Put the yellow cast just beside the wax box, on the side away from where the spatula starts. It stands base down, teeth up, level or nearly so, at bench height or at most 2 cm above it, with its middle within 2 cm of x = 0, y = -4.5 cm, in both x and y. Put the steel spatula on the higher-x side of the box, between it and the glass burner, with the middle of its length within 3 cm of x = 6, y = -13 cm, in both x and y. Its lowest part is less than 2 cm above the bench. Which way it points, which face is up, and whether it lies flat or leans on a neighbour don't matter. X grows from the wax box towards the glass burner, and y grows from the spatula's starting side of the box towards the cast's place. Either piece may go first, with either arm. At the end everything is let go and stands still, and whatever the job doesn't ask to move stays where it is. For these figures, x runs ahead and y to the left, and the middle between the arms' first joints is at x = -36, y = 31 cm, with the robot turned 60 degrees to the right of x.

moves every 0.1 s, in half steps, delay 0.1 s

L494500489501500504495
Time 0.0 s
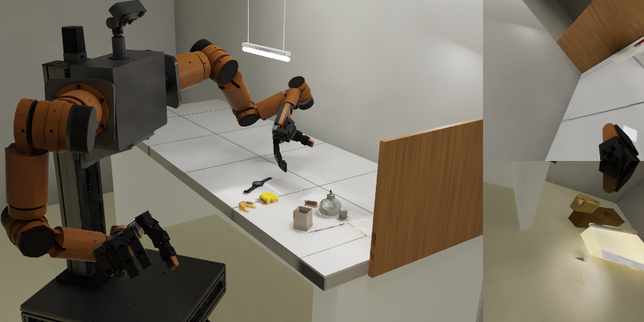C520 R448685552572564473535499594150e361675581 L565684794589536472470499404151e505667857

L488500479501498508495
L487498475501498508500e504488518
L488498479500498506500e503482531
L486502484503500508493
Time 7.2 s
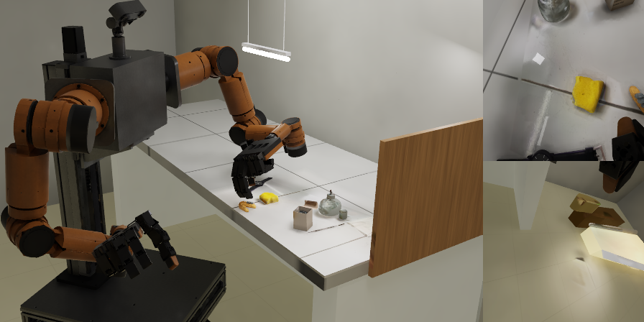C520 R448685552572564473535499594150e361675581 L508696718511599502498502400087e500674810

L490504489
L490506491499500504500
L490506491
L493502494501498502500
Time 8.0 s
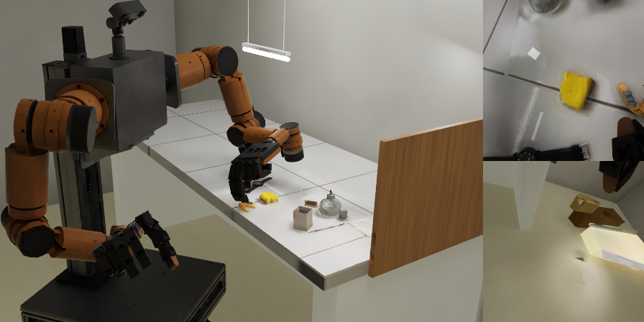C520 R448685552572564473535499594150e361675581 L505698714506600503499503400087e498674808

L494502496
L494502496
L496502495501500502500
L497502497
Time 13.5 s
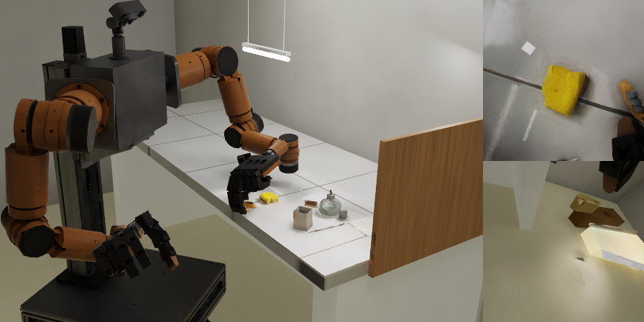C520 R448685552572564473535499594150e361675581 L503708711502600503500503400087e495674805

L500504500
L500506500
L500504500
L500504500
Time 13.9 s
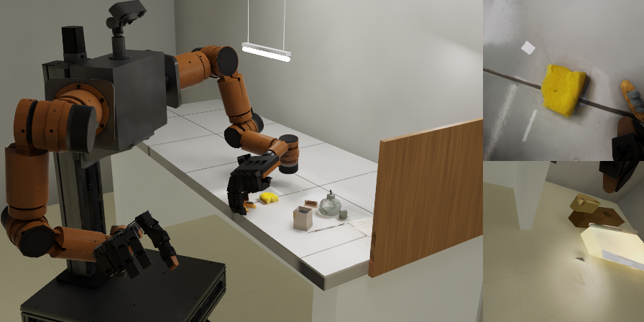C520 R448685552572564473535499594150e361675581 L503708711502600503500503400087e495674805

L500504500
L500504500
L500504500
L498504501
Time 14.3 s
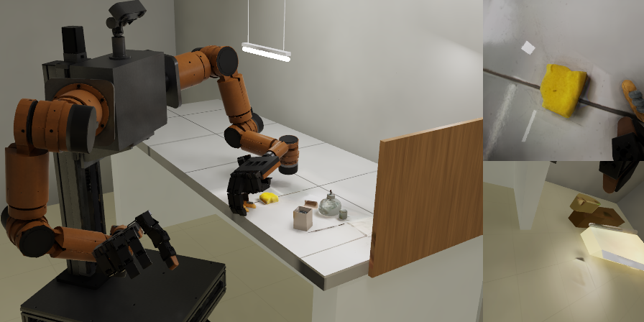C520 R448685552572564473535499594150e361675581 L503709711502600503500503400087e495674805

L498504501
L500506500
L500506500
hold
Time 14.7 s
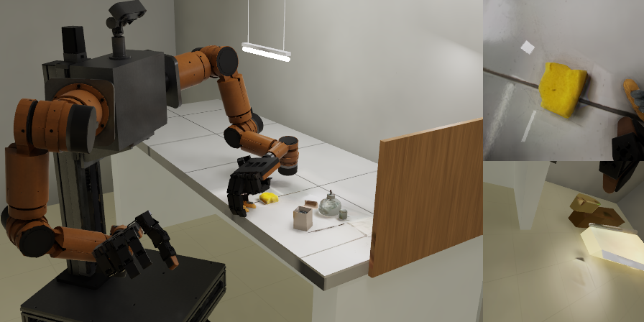C520 R448685552572564473535499594150e361675581 L503710711502600503500503400087e495674805

L500504500
L500504500
L500500500
L500500500
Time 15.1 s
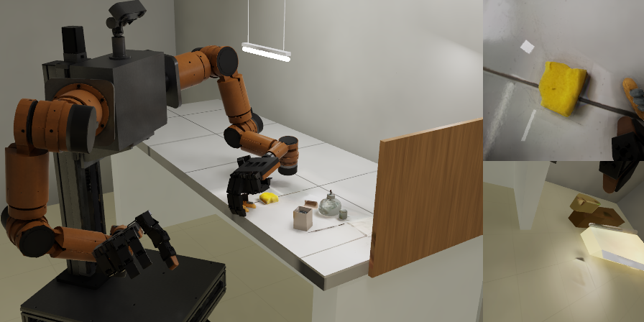C520 R448685552572564473535499594150e361675581 L503710711502600503500503400087e495674805

L498496501
hold
hold
hold
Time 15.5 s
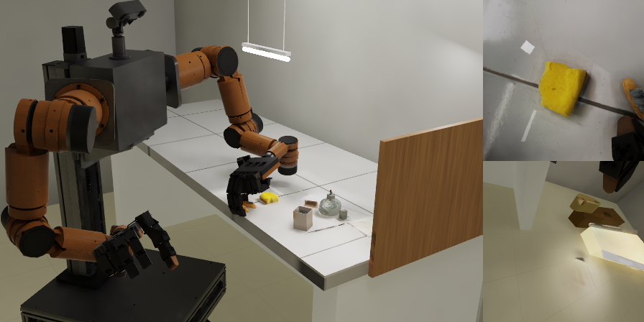C520 R448685552572564473535499594150e361675581 L503710711502600503500503400087e495674805

L502498493498500501485
L503496486498500501485
L508496482498500501487
L513498483496500499489
L520498484496500499491
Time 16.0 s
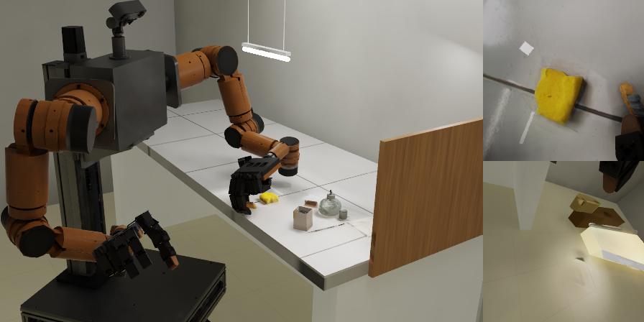C520 R448685552572564473535499594150e361675581 L504709708502600502500502400062e496673803

L523498487498498501493
L525500487
L516500492
L516498492500496500500
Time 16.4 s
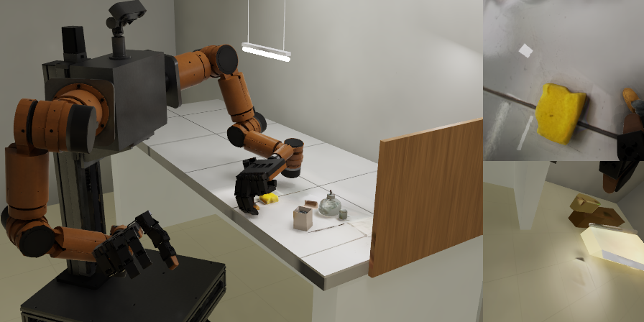C520 R448685552572564473535499594150e361675581 L508709706501600500501500400054e499672800

L522500490
L526500490500494500500
L528498490500494500500
L524500491500496500500
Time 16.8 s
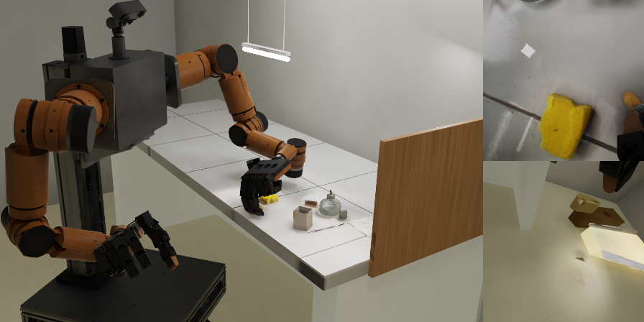C520 R448685552572564473535499594150e361675581 L513709704501600500505500400054e500670799

L524498489500496500494
L526500490500494500494
L528500490
L526500490500496500500
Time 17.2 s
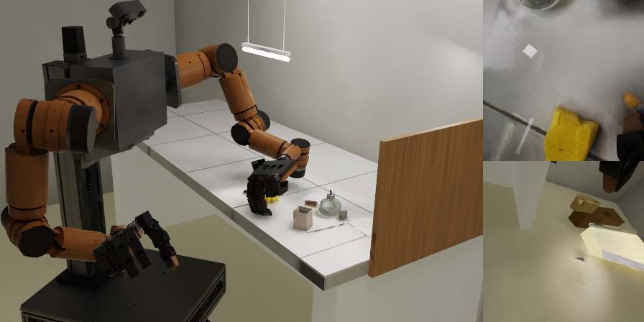C520 R448685552572564473535499594150e361675581 L518709702501600500508500400048e503668797

L524498491500494500500
L525498493
L527500492500496500500
L530498493500494500500
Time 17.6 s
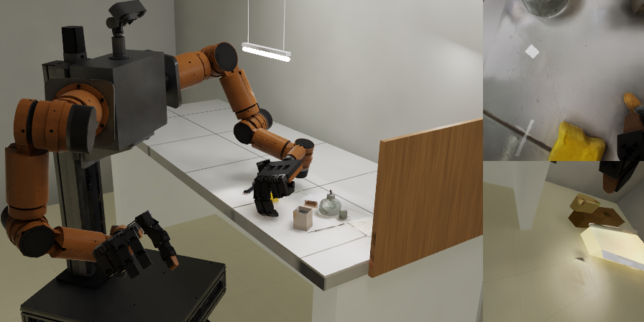C520 R448685552572564473535499594150e361675581 L524709700501600500512500401049e506666795

L528498494500494500500
L519500495
L521500499500496500500
L526500501500494500500
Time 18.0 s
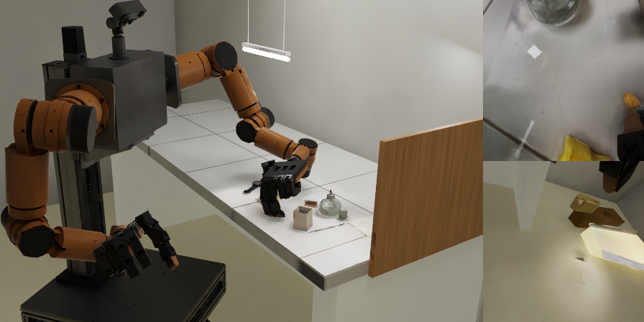C520 R448685552572564473535499594150e361675581 L529709699501600501515500401049e508664793

L529500502500494500500
L528500500500494500500
L529498502500494500494
L527498503500496500494
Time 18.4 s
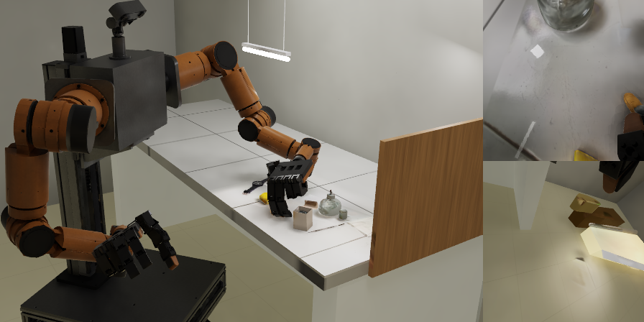C520 R448685552572564473535499594150e361675581 L535710699501600501520500402047e510663793

L529500502500496500500
L529500502500494500500
L523500504
L520500503500496500500
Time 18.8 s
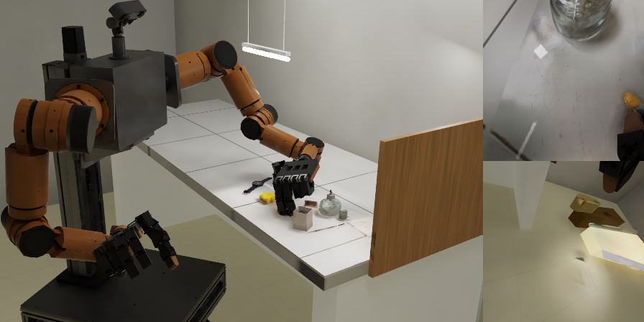C520 R448685552572564473535499594150e361675581 L541710700501600501523500403043e512661793

L511498500
hold
L500498500500500500517
L500494500498500501517
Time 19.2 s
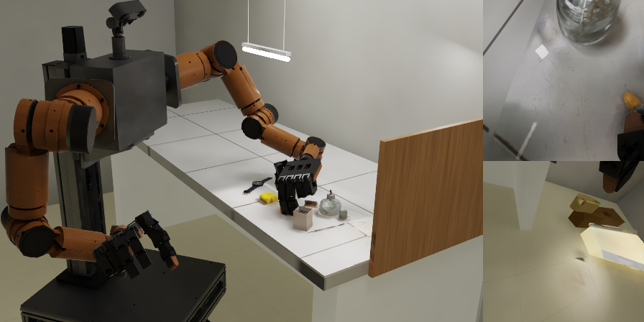C520 R448685552572564473535499594150e361675581 L542709700501600501525501403049e513660793

L500478500498500501515
L498466501500500500508
L489448498501500497513
L480436497499500498510
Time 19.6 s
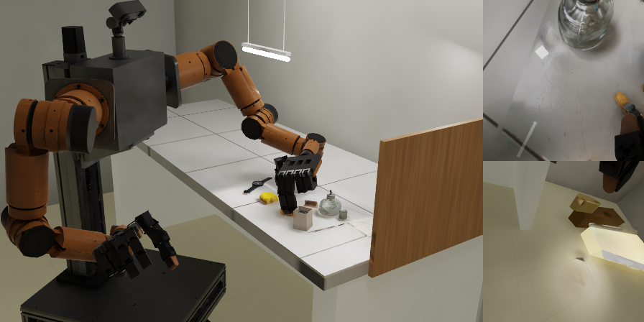C520 R448685552572564473535499594150e361675581 L542703700501600500525500403073e513661794

L487464498
L496492501
hold
hold
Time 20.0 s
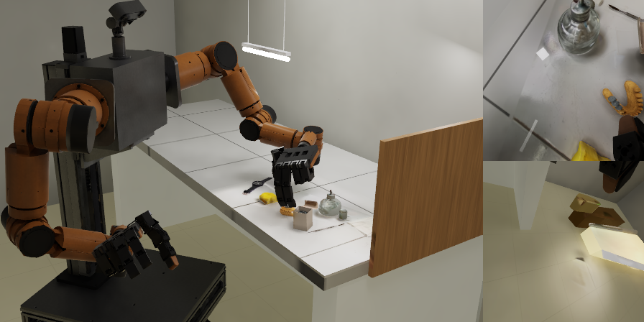C520 R448685552572564473535499594150e361675581 L540697700501600500525500403080e511663795

hold
L499490492510494503509
L499478485519486506509
L499470479521484505515
L499468479523482504511
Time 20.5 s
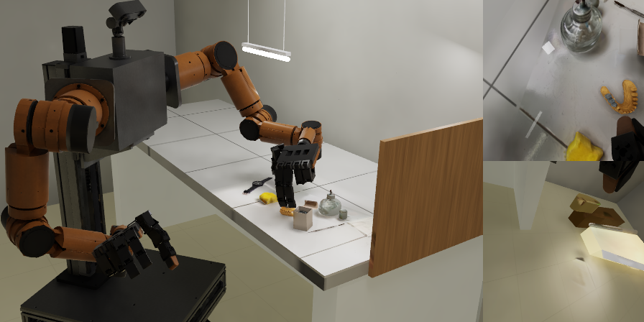C520 R448685552572564473535499594150e361675581 L539694698497599510531510406093e512662794

L499468479523480504515
L501470480523482504511
L505480483525482506515
L510490486525482506511
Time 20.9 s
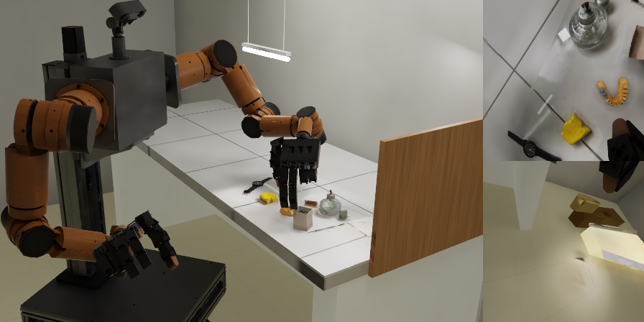C520 R448685552572564473535499594150e361675581 L539688694489596527544529415116e514658790

L512500491518484504515
L512506498514488503511
L511508500514490503500
L508504497511492502500
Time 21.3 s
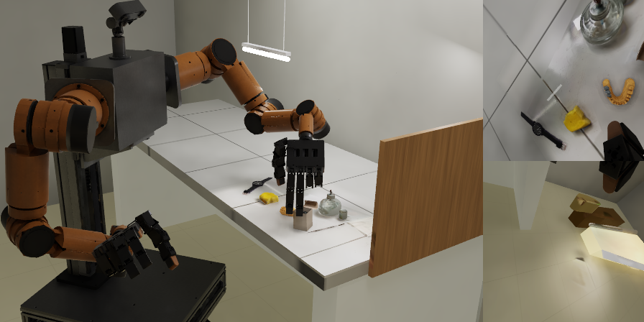C520 R448685552572564473535499594150e361675581 L541689693481590539551543426134e516653786

L506506498507494502510
L506508500507496502510
L506508500507496502500
L506504500504496501500
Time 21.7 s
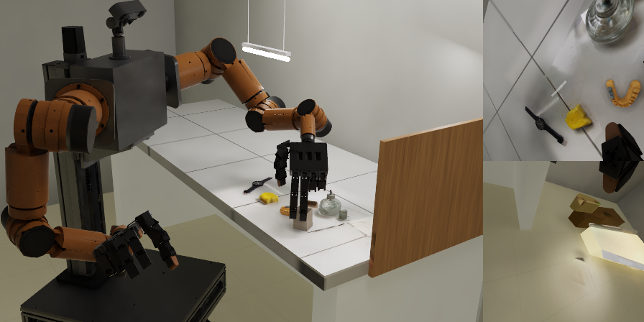C520 R448685552572564473535499594150e361675581 L543691693478587544554548431145e517651784

L504504501504496501500
L504506501504496501500
L504504501504496501500
L503504501504496501500
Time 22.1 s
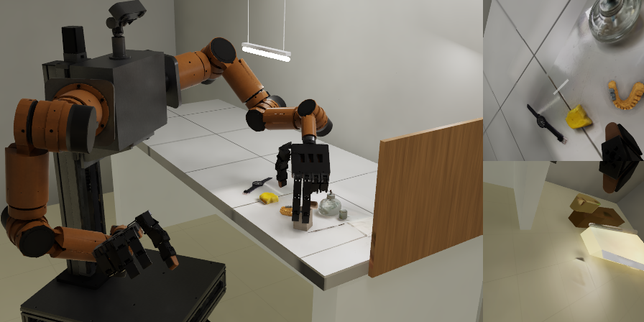C520 R448685552572564473535499594150e361675581 L544692693476585546556551434145e518649783

L502504499
L502504499503498501500
hold
L502500499503498501505
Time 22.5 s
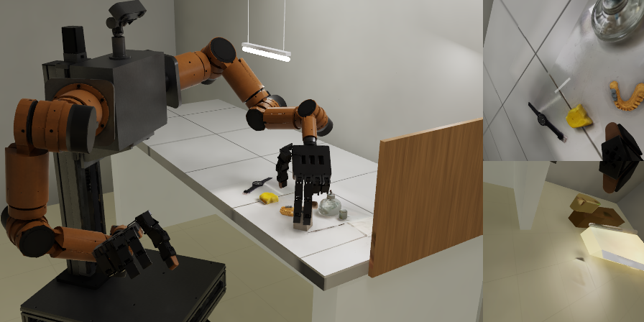C520 R448685552572564473535499594150e361675581 L544693693475584548557553437145e518648782

L504502499503498501505
L504504499503498501500
L503504501
L503502501503498501500
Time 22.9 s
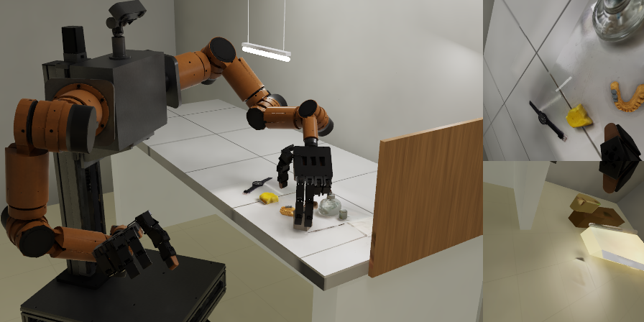C520 R448685552572564473535499594150e361675581 L545693693473583549557555439150e518647781

L503502501504496501500
L504502499
L504504499503498501500
hold
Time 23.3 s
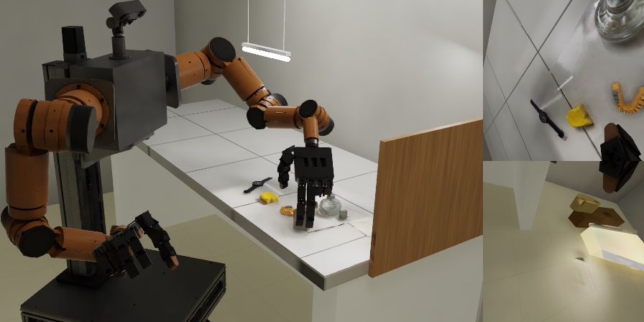C520 R448685552572564473535499594150e361675581 L546694693472582551558556441150e519647781

hold
hold
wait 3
L499502503
L499504503
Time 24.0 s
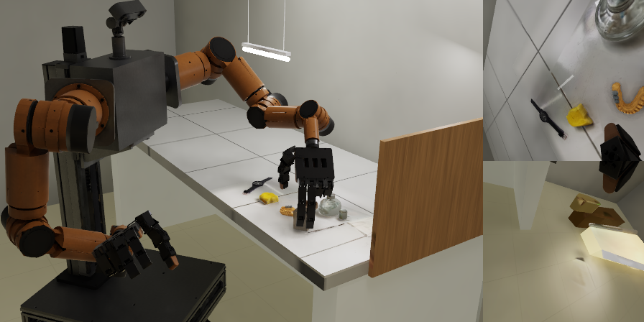C520 R448685552572564473535499594150e361675581 L546694693471581551558557442150e519646781

L499504503
L501504504
L501504504
L499504504
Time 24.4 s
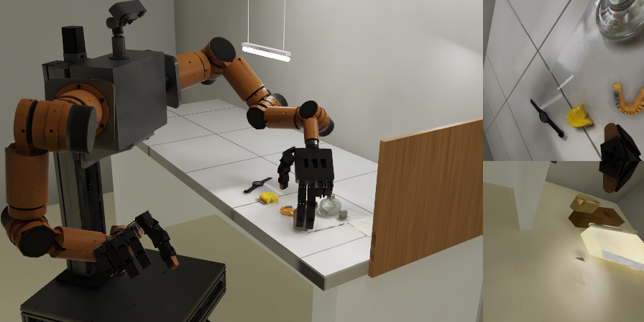C520 R448685552572564473535499594150e361675581 L546695694471581551558557442150e519647781

L499504504
L499504503
L499504503
hold
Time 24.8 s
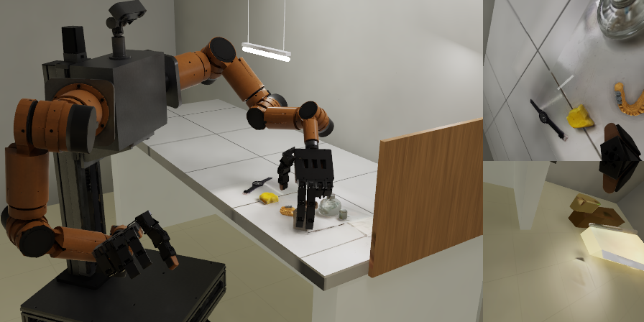C520 R448685552572564473535499594150e361675581 L546696695471581551558557442150e518647782

L501502502
L500504500
L500506500
L500506500
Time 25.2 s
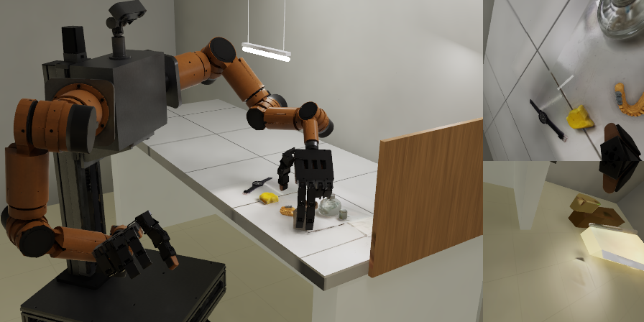C520 R448685552572564473535499594150e361675581 L546696695471581551558557442150e518648782

L500504500
L500504500
L500504500
L500504500
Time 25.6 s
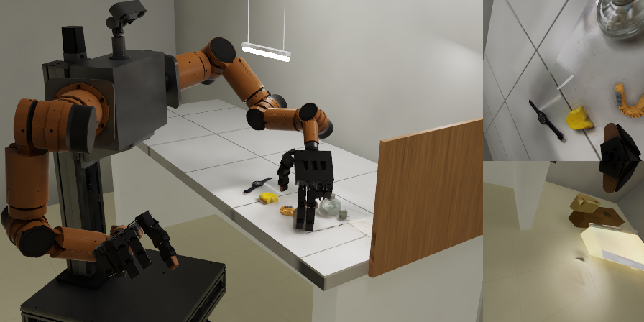C520 R448685552572564473535499594150e361675581 L546697695471581551558557442150e518648782

L500500500
L500500500
hold
L500498500
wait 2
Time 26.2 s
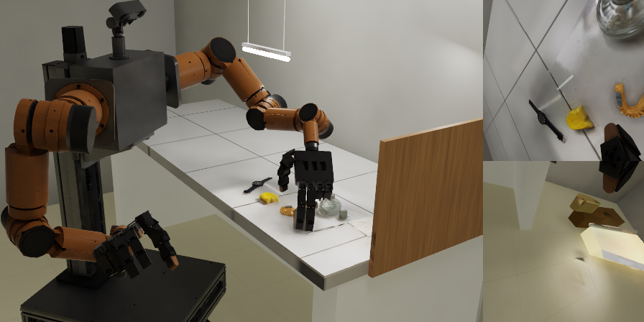C520 R448685552572564473535499594150e361675581 L546698695471581551558557442150e518648782

hold
hold
L500504500
L500508500
L492504496
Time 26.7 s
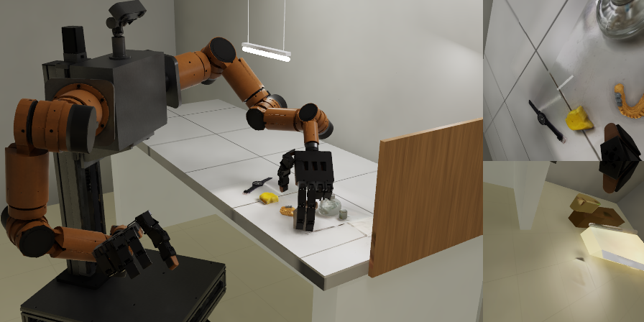C520 R448685552572564473535499594150e361675581 L546698695471581551558557442150e518648782

L485502495
L479502490
L475500490
L475500490
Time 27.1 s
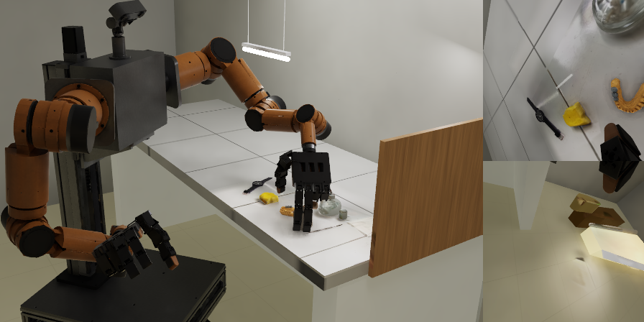C520 R448685552572564473535499594150e361675581 L542698693471581551558557442150e516649781

L476502487
L474500488
L475500490
L477502489
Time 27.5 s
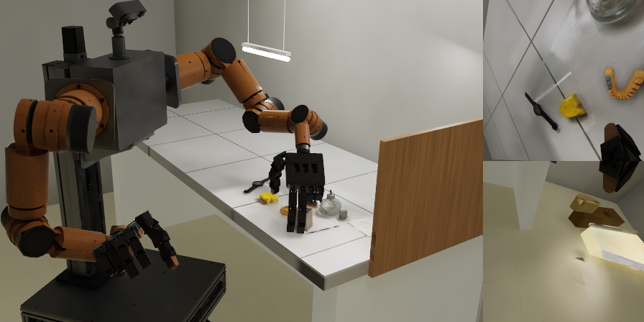C520 R448685552572564473535499594150e361675581 L537698691471581551558557442150e514651781

L474500488
L474500488
L479500489
L479500490
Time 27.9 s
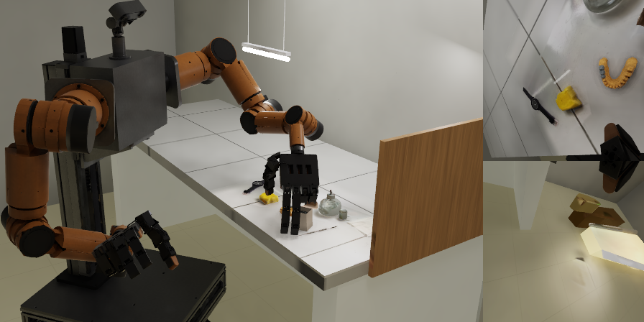C520 R448685552572564473535499594150e361675581 L532698688471581551558557442150e512652780

L488490496
L497480499
L509486507497508499500
L514498514496514499500
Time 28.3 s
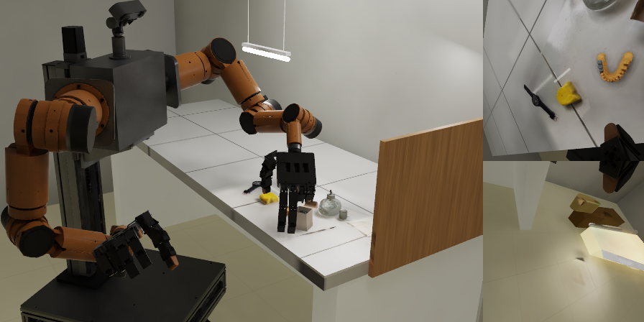C520 R448685552572564473535499594150e361675581 L530696688472581551557557441150e512651779

L514502514497514503500
L513502512497512503500
L510500509496508501500
L508502510498508501500
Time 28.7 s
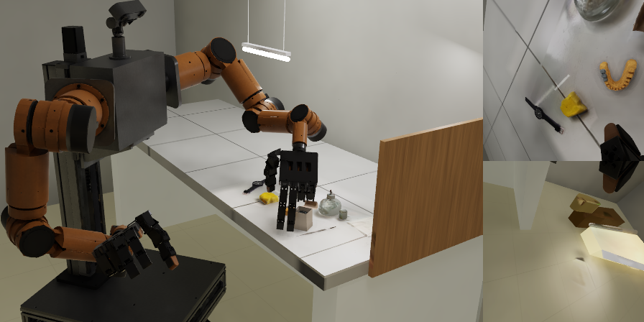C520 R448685552572564473535499594150e361675581 L533696690477583551550555434150e514650780

L510502511499510503500
L510500509497510503500
L507500508496508501500
L507502506498506501500
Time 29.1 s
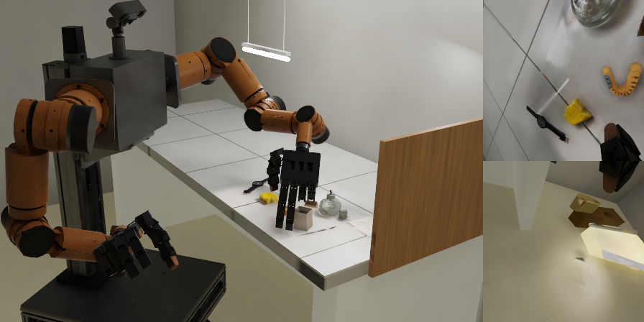C520 R448685552572564473535499594150e361675581 L535697692479583551545554429150e516648780

L507502506498506501500
L507500506499506503500
L507500506
L504500505498504501500
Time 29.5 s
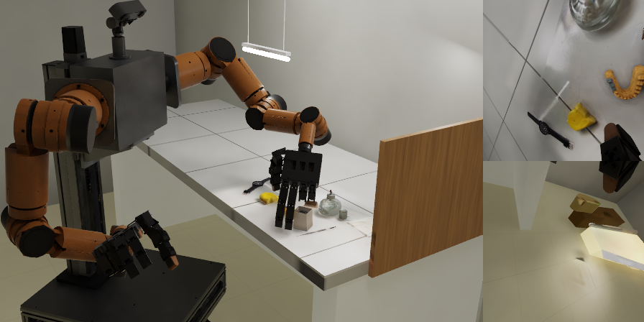C520 R448685552572564473535499594150e361675581 L537697694481584551541554427150e517647780

L503500503
L503500503500502500500
L503500503500504500500
L503500503
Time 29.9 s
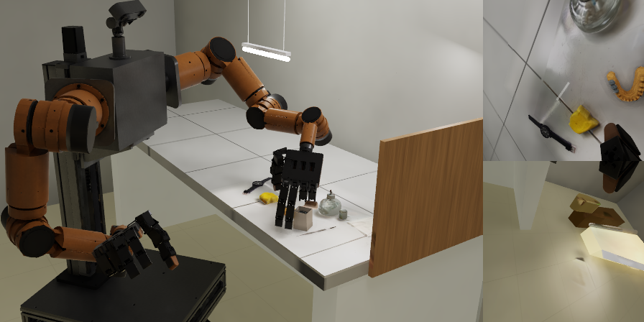C520 R448685552572564473535499594150e361675581 L537697695482584551539554425150e518646780

L503500503498502501500
L503500503498504501500
L503500503
L503500503500504500500
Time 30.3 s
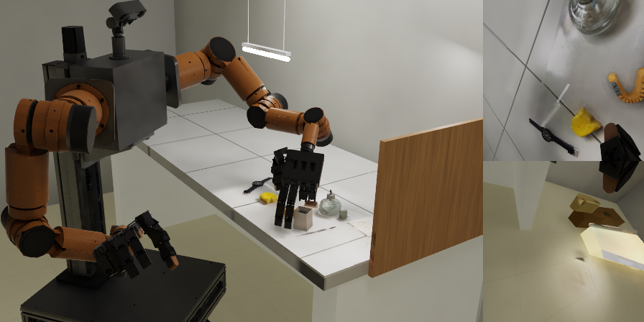C520 R448685552572564473535499594150e361675581 L538697695483584551537553424150e519645780

L503500503
L503498503499502503500
L503500503499504503500
L503500503
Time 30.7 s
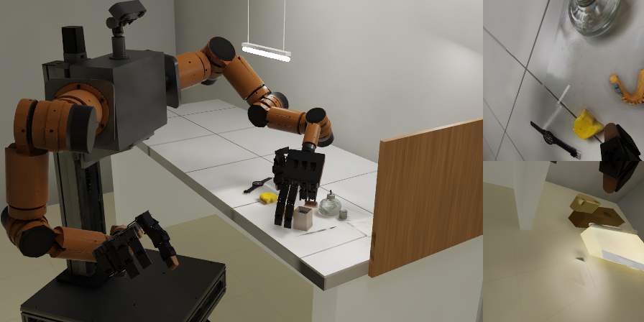C520 R448685552572564473535499594150e361675581 L539697696484585551535553423150e520644779

L503500503500502500500
hold
hold
hold
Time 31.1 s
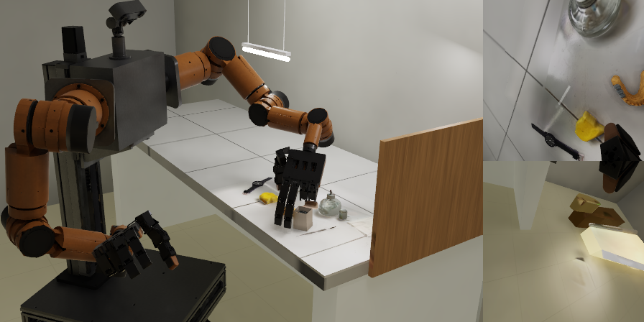C520 R448685552572564473535499594150e361675581 L539698697485585551534553422150e520643779

hold
L510500492499492498500
L519500487499484496500
L516502490501486497500
L516504490501486497500
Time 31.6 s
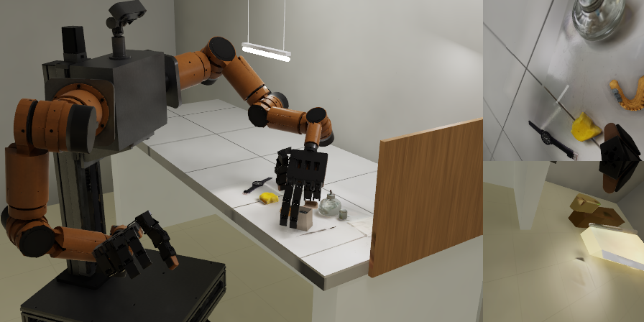C520 R448685552572564473535499594150e361675581 L542697695482585550540552425150e520644780

L520502484501484496500
L515502488501488496500
L505508496
L500518500
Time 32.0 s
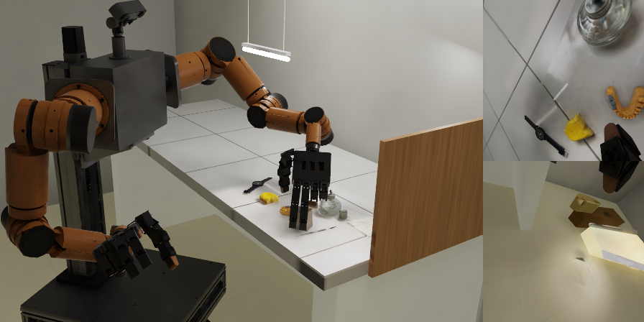C520 R448685552572564473535499594150e361675581 L545698692480585548548551429150e519645780

L500516500
L500512500
L490506497501498502500
L483502494
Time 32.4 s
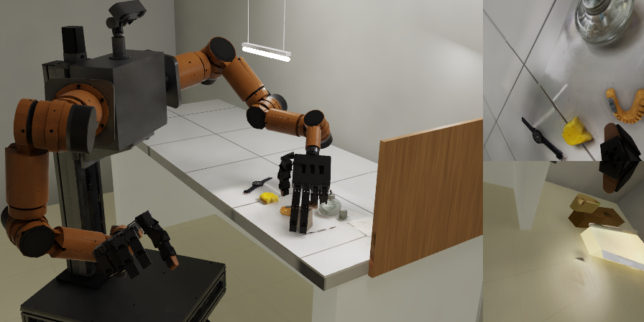C520 R448685552572564473535499594150e361675581 L545701692479585548549552430150e518646780

L478502493500496500500
L475500490500494500500
L478502491499496498500
L478502491499496498500
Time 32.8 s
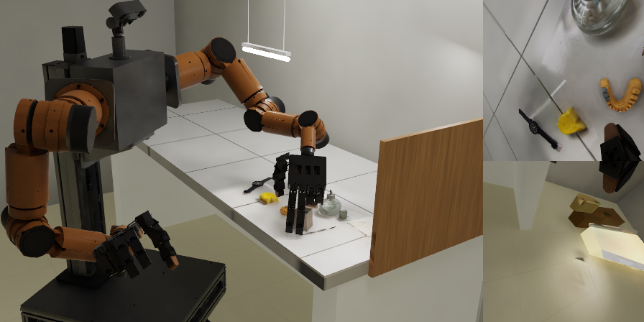C520 R448685552572564473535499594150e361675581 L540701690477585547551552431150e515649780

L476502492500494500500
L478502491
L480502492500498500500
L481500494500496500500
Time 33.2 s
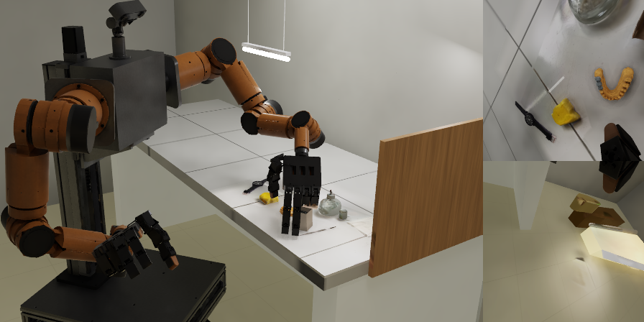C520 R448685552572564473535499594150e361675581 L536701688476585546553552433150e512653781

L489490498
L497480499
L504486505500506500500
L506496511500512500500
